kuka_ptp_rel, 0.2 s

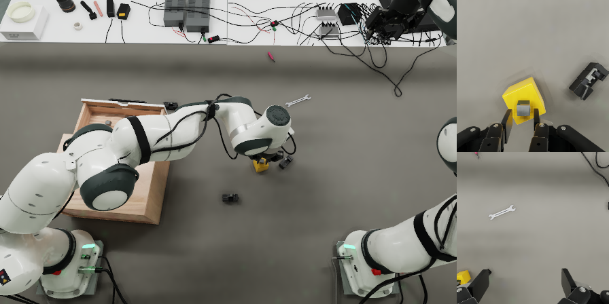R joints 12 12 -13 -82 4 92 -3, 611 -509 429, -3 3 -100, 4 -100 -3, 89. L joints -53 54 -17 -68 16 120 -65, 328 -161 81, 0 0 -100, -11 -99 0, 30. Camera -54 -17 1074, 39 -1 -92, 0 -100 1

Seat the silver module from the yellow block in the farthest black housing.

L: PTP_REL {A1 -0.07, A2 0.28, A3 0.05, A4 -0.09, A5 0.05, A6 0.34, A7 -0.07}
L: GRIP(30.5)
